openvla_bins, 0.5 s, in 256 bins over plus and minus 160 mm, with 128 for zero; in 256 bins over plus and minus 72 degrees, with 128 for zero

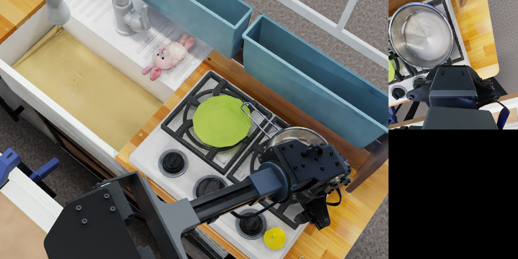R 143 104 685, -3 39 92, 52 79 -32, 37. Camera 753, 0 -38 -93

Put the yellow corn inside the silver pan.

115 150 124 128 117 104 173
